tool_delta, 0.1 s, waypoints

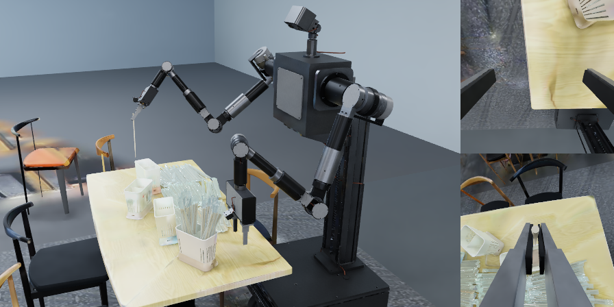R -456 599 2134, -52 75 -40, -31 27 91, 4. L 32 769 1344, 0 100 -1, -34 1 94, 82. Camera 927, 0 34 94, 100 0 0

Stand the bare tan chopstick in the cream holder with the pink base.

R483497497512488498496 L501502501500500500500
